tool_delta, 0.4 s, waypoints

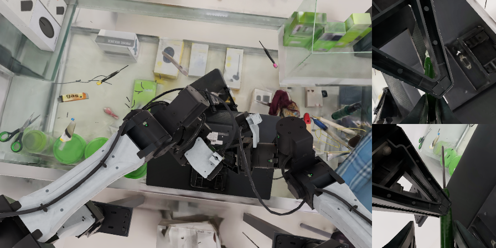R 77 667 69, -92 37 10, 37 82 43, 35. L 52 670 85, 57 82 -8, -60 34 -72, 10. Camera 835, 0 98 21, 100 0 0

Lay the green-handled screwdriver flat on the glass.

R498502500498500502499 L504504497499502500490
